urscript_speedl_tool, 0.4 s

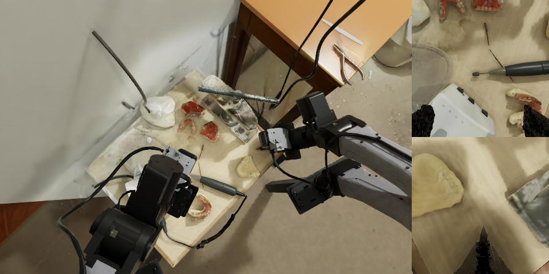R 174 761 121, -66 74 -10, -16 -1 99, 6. L -69 615 23, 18 91 36, 89 1 -45, 73. Camera 775, 0 98 20, 100 0 0

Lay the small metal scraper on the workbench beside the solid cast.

speedl(in_tool([0.000, 0.001, 0.001, 0.00, 0.00, 0.00]), a=5) # right
rq_move(248) # right
speedl(in_tool([0.000, 0.000, 0.000, 0.00, 0.00, 0.00]), a=5) # left
rq_move(54) # left
